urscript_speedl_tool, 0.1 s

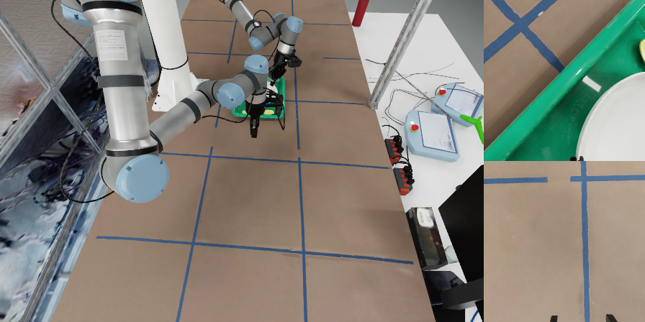R 37 823 745, 0 100 -1, -10 -1 -100, 47. L 146 930 1178, -28 93 -23, -71 -37 -60, 3. Camera 982, -1 81 59, 100 2 0

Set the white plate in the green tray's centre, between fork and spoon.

speedl(in_tool([0.000, 0.000, 0.000, 0.00, 0.00, 0.00]), a=5) # right
rq_move(120) # right
speedl(in_tool([0.003, -0.003, 0.016, 0.00, 0.00, 0.00]), a=5) # left
rq_move(255) # left
